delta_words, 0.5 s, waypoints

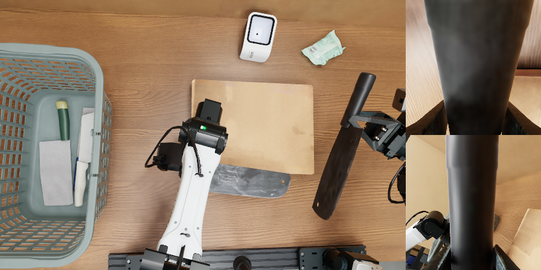R 362 538 90, -89 3 45, 26 85 45, 31. L 38 741 -14, -4 97 -25, 11 25 96, 40. Camera 851, 9 99 9, 100 -9 0

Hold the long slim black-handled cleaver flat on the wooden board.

R down 20 away 50 tipnear 4 cw 10 tipright 7 close 31 L up 50 away 60 tipaway 6 cw 31 tipleft 3 close 40
